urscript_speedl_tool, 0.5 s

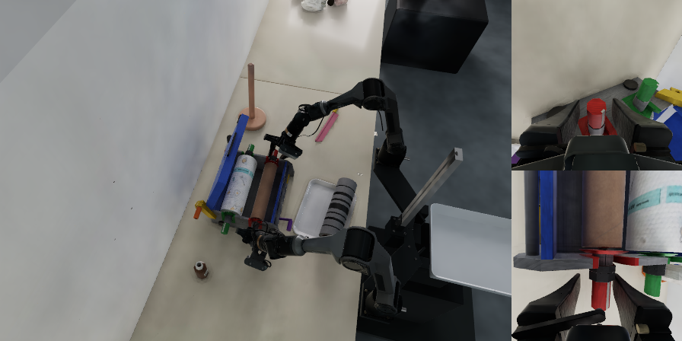R 79 1170 818, -43 89 -18, -90 -39 22, 44. L -14 1169 471, -33 82 46, -86 -46 21, 44. Camera 1234, 0 84 54, 100 0 0

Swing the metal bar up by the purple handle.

speedl(in_tool([-0.011, -0.014, -0.119, 0.03, -0.03, 0.38]), a=5) # right
rq_move(162) # right
speedl(in_tool([0.048, -0.006, -0.104, -0.03, 0.21, 0.36]), a=5) # left
rq_move(142) # left
